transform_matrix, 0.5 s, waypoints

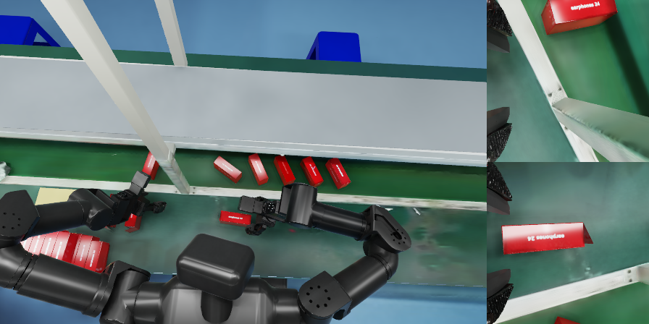R 287 -73 100, 7 42 -91, 99 -16 0, 64. L 344 300 98, 38 -20 -90, -46 -89 0, 64. Camera 71 -46 1277, 35 1 -94, 5 -100 1
right matrix: 0.141 0.988 0.065 0.287 0.895 -0.156 0.418 -0.073 0.423 -0.001 -0.906 0.100; gripper: 0.064
left matrix: 0.803 -0.457 0.382 0.344 -0.412 -0.889 -0.199 0.300 0.431 0.002 -0.902 0.098; gripper: 0.064

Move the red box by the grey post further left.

right matrix: 0.451 0.866 0.214 0.286 0.784 -0.499 0.368 -0.204 0.426 0.002 -0.905 0.108
left matrix: 0.446 -0.871 0.208 0.300 -0.787 -0.492 -0.372 0.202 0.426 0.002 -0.905 0.112
